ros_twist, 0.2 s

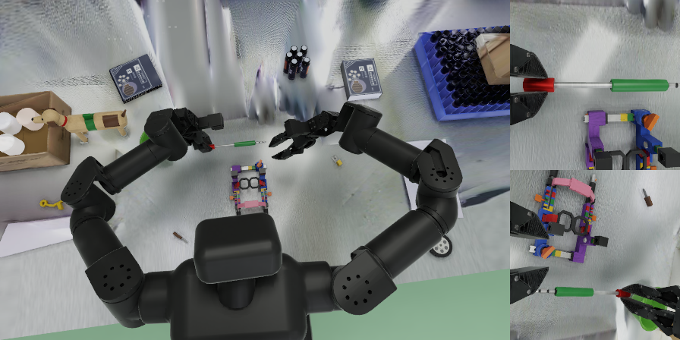R 437 -118 180, -9 65 -75, 98 21 7, 35. L 483 120 121, 1 -26 -97, -100 -5 0, 18. Camera 43 -41 1224, 30 -1 -96, -4 -100 -1

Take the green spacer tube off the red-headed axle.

right_twist: {linear: {x: 0.140, y: 0.213, z: -0.039}, angular: {x: -0.51, y: 0.10, z: -0.41}}
right_gripper: {position: 0.036}
left_twist: {linear: {x: 0.000, y: 0.000, z: 0.000}, angular: {x: 0.00, y: 0.00, z: 0.00}}
left_gripper: {position: 0.000}
